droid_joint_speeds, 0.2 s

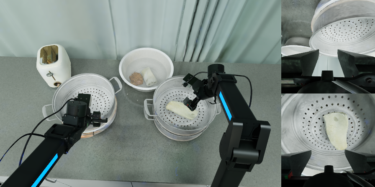R joints -6 113 92 -50 -20 -50, 451 -243 191, 30 31 -90, -73 68 -1, 83. L joints -12 72 46 -20 -5 -6, 347 197 228, 66 -5 -75, 8 100 0, 40. Camera -5 -17 949, 54 1 -84, 0 -100 -1

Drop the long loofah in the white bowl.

[0.04, 0.12, 0.06, -0.08, -0.04, -0.26, 0.00, 0.00, 0.00, 0.00, 0.00, 0.00, 0.00, 0.52]
